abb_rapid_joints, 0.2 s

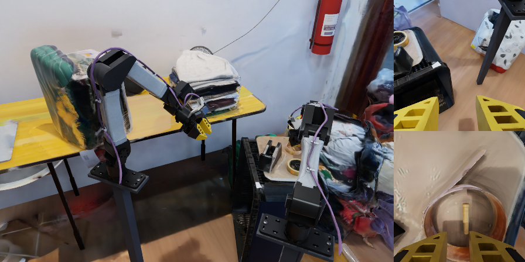R joints 2 166 141 -50 -12 -32, 583 -253 -97, 25 22 -94, 60 -80 -3, 16. L joints -22 91 45 -16 57 57, 241 65 100, -8 -87 -48, -100 8 1, 30. Camera -568 -247 721, 75 33 -57, 40 -92 0
T_ROB_R: MoveAbsJ [2.3,166.2,141.4,-49.9,-12.2,-32.4], vmax, fine, tool0;
T_ROB_R: g_MoveTo 15.5;
T_ROB_L: MoveAbsJ [-21.9,91.3,45.0,-15.9,57.1,57.1], vmax, fine, tool0;
T_ROB_L: g_MoveTo 29.5;

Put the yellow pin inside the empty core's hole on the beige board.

T_ROB_R: MoveAbsJ [1.2,155.1,131.0,-47.8,-12.7,-33.4], vmax, fine, tool0;
T_ROB_R: g_MoveTo 15.0;
T_ROB_L: g_MoveTo 29.8;
